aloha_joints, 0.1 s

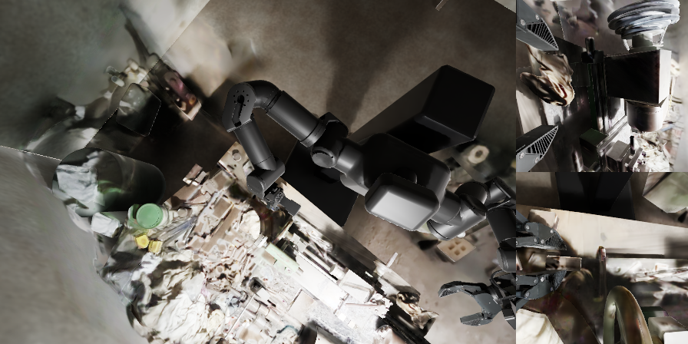R joints 153 -75 -130 -154 -41 40 30, 219 -245 53, 3 31 -95, 99 -11 -1, 34. L joints 43 29 83 -148 39 68 -62, 262 445 232, 74 -30 -60, -37 -93 1, 108. Camera 278 -325 1176, -12 -6 -99, -49 87 1
[0.756, 0.511, 1.450, -2.584, 0.676, 1.178, -1.077, 1.00, 2.671, -1.301, -2.260, -2.684, -0.717, 0.698, 0.524, 0.31]

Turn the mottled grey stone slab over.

[0.756, 0.511, 1.450, -2.584, 0.676, 1.178, -1.077, 1.00, 2.663, -1.155, -2.230, -2.624, -0.626, 0.486, 0.633, 0.17]
